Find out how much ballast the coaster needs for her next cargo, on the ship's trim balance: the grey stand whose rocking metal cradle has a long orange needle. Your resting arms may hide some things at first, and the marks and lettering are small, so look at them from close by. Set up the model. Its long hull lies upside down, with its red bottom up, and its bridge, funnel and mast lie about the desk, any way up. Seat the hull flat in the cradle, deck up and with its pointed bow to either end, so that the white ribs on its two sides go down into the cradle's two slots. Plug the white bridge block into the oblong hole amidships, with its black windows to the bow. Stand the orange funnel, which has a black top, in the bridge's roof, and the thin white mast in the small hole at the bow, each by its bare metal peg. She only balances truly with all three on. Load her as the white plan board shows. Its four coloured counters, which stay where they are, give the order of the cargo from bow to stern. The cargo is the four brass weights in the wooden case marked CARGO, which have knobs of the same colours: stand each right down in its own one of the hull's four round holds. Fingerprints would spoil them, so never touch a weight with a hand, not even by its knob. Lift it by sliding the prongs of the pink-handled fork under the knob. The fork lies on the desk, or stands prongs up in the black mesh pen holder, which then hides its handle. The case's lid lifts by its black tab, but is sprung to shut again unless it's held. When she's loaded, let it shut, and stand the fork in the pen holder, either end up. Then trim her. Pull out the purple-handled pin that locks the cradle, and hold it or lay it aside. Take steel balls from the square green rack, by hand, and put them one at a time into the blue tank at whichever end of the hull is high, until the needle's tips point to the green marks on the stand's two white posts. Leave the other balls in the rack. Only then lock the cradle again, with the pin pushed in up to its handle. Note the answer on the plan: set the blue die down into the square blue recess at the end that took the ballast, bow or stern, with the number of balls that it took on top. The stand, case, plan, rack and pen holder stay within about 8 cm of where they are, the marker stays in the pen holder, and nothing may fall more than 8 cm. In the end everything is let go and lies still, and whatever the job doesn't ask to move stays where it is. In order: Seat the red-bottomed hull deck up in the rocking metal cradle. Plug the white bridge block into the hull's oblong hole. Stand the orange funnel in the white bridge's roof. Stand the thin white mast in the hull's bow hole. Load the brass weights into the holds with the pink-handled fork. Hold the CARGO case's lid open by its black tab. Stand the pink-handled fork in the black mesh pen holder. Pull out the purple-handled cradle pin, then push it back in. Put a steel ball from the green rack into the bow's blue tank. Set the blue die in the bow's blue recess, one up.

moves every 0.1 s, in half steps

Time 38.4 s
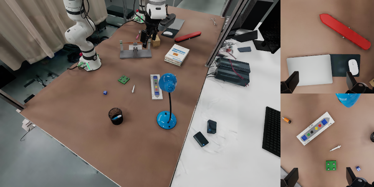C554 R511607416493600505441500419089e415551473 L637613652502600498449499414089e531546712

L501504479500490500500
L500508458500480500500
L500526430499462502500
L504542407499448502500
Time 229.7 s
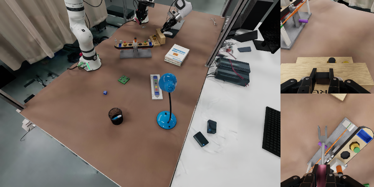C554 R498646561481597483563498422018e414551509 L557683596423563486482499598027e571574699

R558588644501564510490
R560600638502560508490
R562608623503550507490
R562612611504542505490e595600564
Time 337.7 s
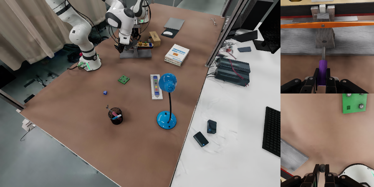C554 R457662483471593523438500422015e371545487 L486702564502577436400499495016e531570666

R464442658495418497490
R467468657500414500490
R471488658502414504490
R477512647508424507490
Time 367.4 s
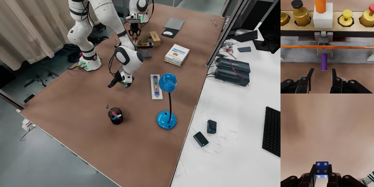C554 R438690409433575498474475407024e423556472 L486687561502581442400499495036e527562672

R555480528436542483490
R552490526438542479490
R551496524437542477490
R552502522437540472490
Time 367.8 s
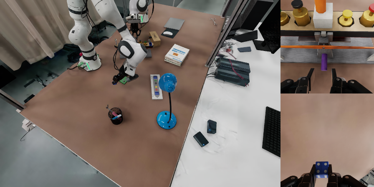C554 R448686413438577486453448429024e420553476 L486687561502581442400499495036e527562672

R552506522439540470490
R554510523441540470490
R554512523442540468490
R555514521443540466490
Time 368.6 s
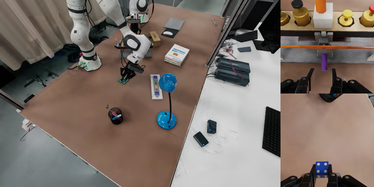C554 R465687418450578463419442488024e420552482 L486687561502581442400499495036e527562672

R557530522450538459490
R557536522452538460490
R559540521453536458490
R562546521453536458490
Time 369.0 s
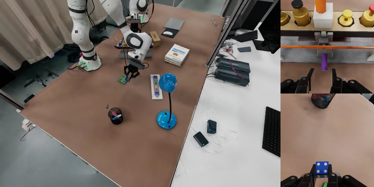C554 R473689421456577453410459516024e423553485 L486687561502581442400499495036e527562672

R566550518454536456490
R570556519456534457490
R576562517458532457490
R575566515464528462490
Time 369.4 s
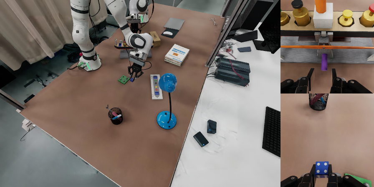C554 R481693425462574445409480536024e428556489 L486687561502581442400499495036e527562672

R572568512468524467490
R555566505478516475490
R539566500485510482490
R525564496493504489490
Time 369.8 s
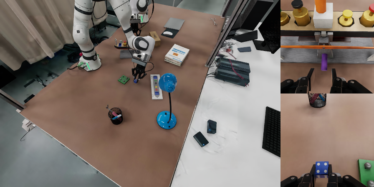C554 R489701427465571439412496547024e437563494 L486687561502581442400499495036e527562672

R517560494495502492490
R512556496499500495490
R511552497499500495490
R510542499501500494490
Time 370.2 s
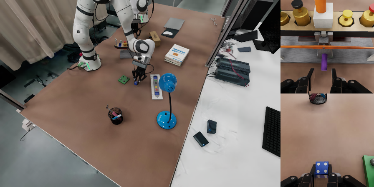C554 R489706426465570438412497547024e441566495 L486687561502581442400499495036e527562672

R509532501501500494490
R509526501501502494490
R509522501501502494490
R508522502501502494490
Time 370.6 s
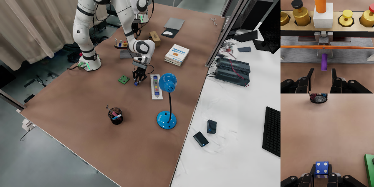C554 R490707426465570437412498547024e442567495 L486687561502581442400499495036e527562672

R506522501501502494490
R503522502501502494490
R503522502501502494490
R503522502501502494490
R503522502501502494490
R503522502501500494490
R503520502
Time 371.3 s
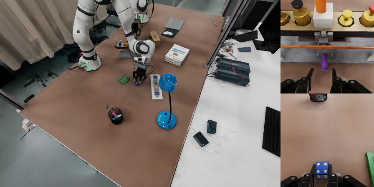C554 R490708426466570437412499547024e443568495 L486687561502581442400499495036e527562672

R502516501
R500510500
R502506501
R502506501
R502506501
R502506501
R502506501
R502506501
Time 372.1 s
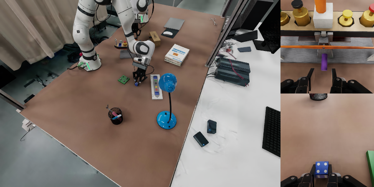C554 R490709426466571438412500547024e443568495 L486687561502581442400499495036e527562672

R500504500
hold
hold
hold
hold
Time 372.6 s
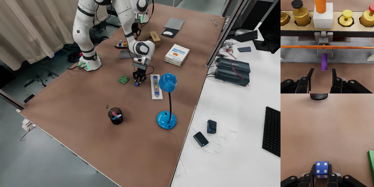C554 R491710426467571437412500547024e443568495 L486687561502581442400499495036e527562672

R496502502502500501524
R496502502502500501524
R498502503502500501524
R498502503502500501516
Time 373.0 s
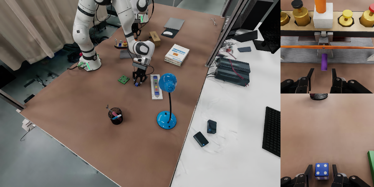C554 R491710426467571438412500547045e443568495 L486687561502581442400499495036e527562672

R498502503502500501507
hold
hold
hold
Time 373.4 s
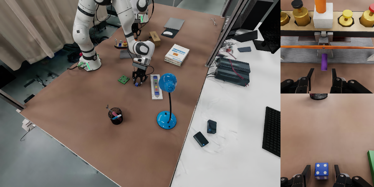C554 R490710426467571438412500547048e443568495 L486687561502581442400499495036e527562672

hold
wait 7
R506484513
R513472524
R520452540
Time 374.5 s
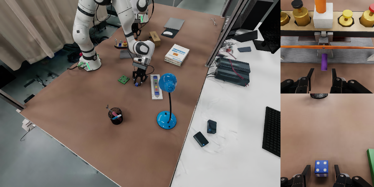C554 R491709427468571438411500546048e443568495 L486687561502581442400499495036e527562672

R526434550
R526430550
R522436546
R527452516504504500500
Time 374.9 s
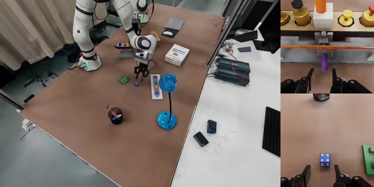C554 R495703433469572438411501546048e440565496 L486687561502581442400499495036e527562672

R535464493507504500500
R553470457520504493500
R569472432532502486500
R573476420546502478500
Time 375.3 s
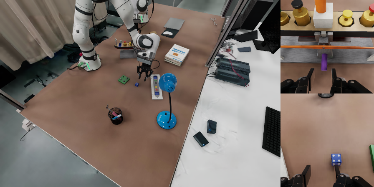C554 R502699430470577444411500547048e439564493 L486687561502581442400499495036e527562672

R568478417556500473500
R551480430558500469500
R540482445558500469500
R525484462555498470500
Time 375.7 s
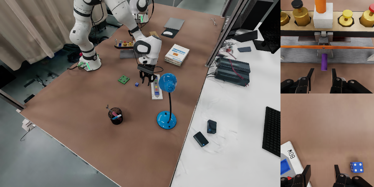C554 R509697416484595472412499548048e435562479 L486687561502581442400499495036e527562672

R519488472555498470500
R512490479552498471500
R506492482552498471500
R498494485553498469500
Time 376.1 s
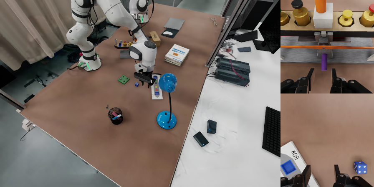C554 R510696411496600496412499548048e431561470 L486687561502581442400499495036e527562672

R491494488553498469500
R476494493561498469500
R469494498564496466500
R451496508571496463500
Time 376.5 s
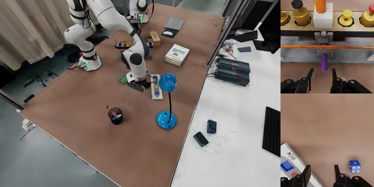C554 R503695408515595527412500548048e425562459 L486687561502581442400499495036e527562672

R436502513575496461500
R430508524564498466500
R432510532554498472500
R450510538538498479500
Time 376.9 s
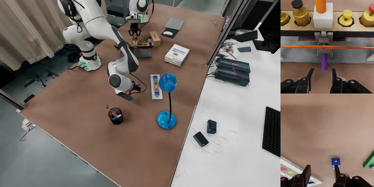C554 R491696409528581552412500548048e419564449 L486687561502581442400499495036e527562672

R462506545528498484500
R477502542521498489500
R485498537516498493500
R494494529512500496500
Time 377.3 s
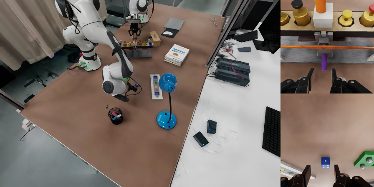C554 R484698412532573560411501547048e417565446 L486687561502581442400499495036e527562672

R501492522508500498500
R505492519507500497500
R506492517507500497500
R507492516507500497500
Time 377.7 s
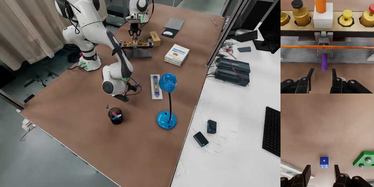C554 R484698413532573561411501546048e417565446 L486687561502581442400499495036e527562672

R505492515507502497500
R505492515505502499500
R505492515507502500500
R505492515505502499500
R505492515505502499500
R505492515505502499500
R505492515505502499500
R505492515505502499500
R503492514505500499500
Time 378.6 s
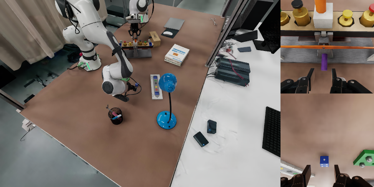C554 R484698414533572562412501547048e417565446 L486687561502581442400499495036e527562672

R501492510
R501494505
R501494503
R501496503
R502496501
R502496501
R502496501
R502496501
R502496501
R502496501
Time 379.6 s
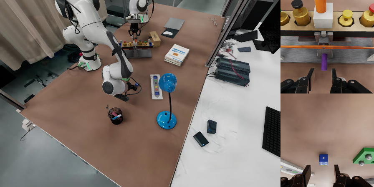C554 R484697415533571563411500547048e417565446 L486687561502581442400499495036e527562672

hold
hold
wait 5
R507512509
R512526519
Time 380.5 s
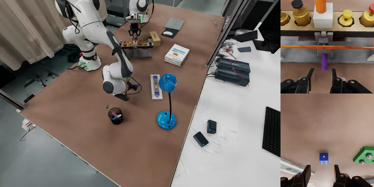C554 R485697416533570563411500546048e418565446 L486687561502581442400499495036e527562672

R520540533
R524556542
R522560537
R521560531
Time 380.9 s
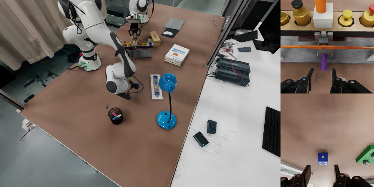C554 R488701422533569564411500546048e420566447 L486687561502581442400499495036e527562672

R517554522
R515548518
R512542514
R511540513
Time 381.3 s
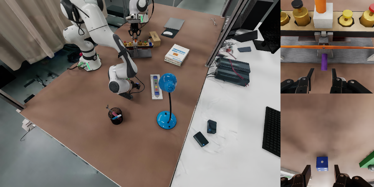C554 R490705425533569564411499546048e422568446 L486687561502581442400499495036e527562672

R509532508
R506526501
R504522498
R502520497
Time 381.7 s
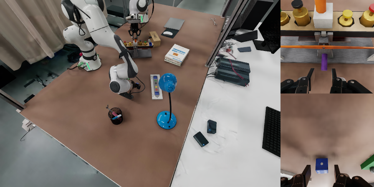C554 R491707427533569564411499546048e423568446 L486687561502581442400499495036e527562672

R502520497
R502520497
R502520497
R502520497
R503516499
R503512499
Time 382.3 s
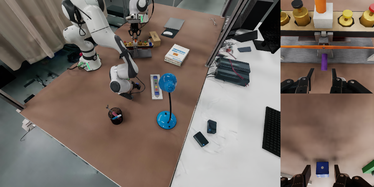C554 R491709426533571563411500546048e423569446 L486687561502581442400499495036e527562672

R501506498
hold
hold
hold
hold
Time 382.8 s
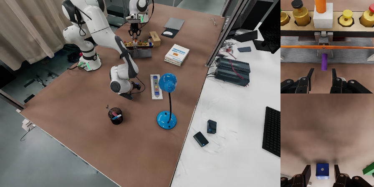C554 R491709426533571563411500546048e424569446 L486687561502581442400499495036e527562672

hold
R501498498500500500460
R500498500500500500460
R502498501500500500460
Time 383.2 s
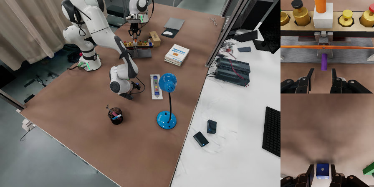C554 R491709426533571563411500546031e423569445 L486687561502581442400499495036e527562672

R500498500500500500465
R500500500500500500474
R500500500500500500476
R500500500500500500476
R500500500500500500476
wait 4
R500480500
R500458500
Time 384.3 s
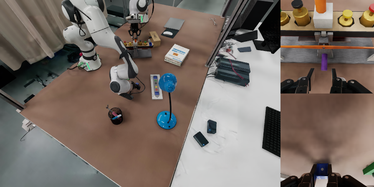C554 R491709426533571563411500546024e423569446 L486687561502581442400499495036e527562672

R500438500
R499420502
R496422507
R488430512504500505490
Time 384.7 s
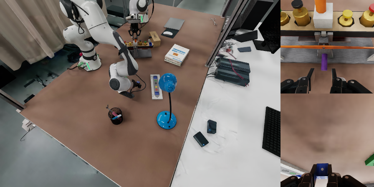C554 R493703424535571561412504547024e421566448 L486687561502581442400499495036e527562672

R483450513505500508490
R480468514505500508490
R478480513505498508490
R478484513505498508490
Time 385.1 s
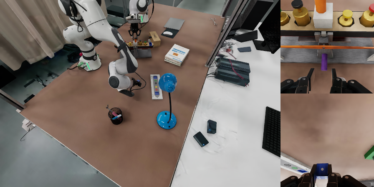C554 R494699425536571561412504547024e420564450 L486687561502581442400499495036e527562672

R479484511505498508490
R479484511505498508490
R480484509505498508490
R480484509505498508490
R480482509505498508490
R480482509505498508490
R480482509505498508490
R480482509505498508490
R480482509505498508490
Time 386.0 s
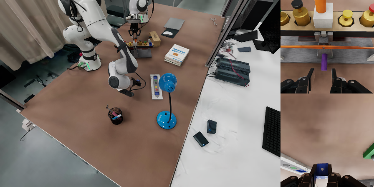C554 R493698425535570561412503547024e420564450 L486687561502581442400499495036e527562672

R484484507503498507490
R490490506
R495494504
R500500504
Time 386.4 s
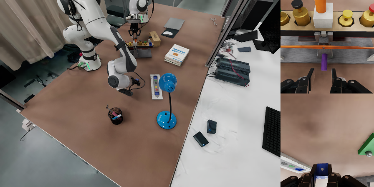C554 R491696426533570563412501547024e418562451 L486687561502581442400499495036e527562672

R501504503
R501504503
R501504503
R501504503
R502504501
R502504501
R502504501
R502504501
R502504501
R519492492490498501490
R533478484478498501490
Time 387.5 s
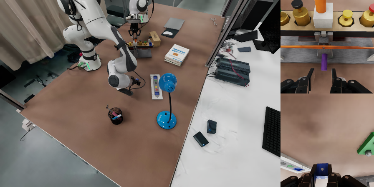C554 R491696426533571563411500546024e419562451 L486687561502581442400499495036e527562672

R556468468453494505490
R574460458431492506490
R583462459416488508490
R581466462409486508490
